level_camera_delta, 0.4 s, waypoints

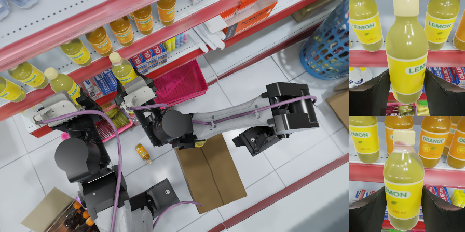R -124 512 220, -51 -17 85, 86 -6 50, 46. L -249 495 159, -46 2 89, 89 -1 46, 45. Camera 1229, 0 98 21, 100 0 0

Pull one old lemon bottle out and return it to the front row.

R515475505500501506454 L496505498499495500455
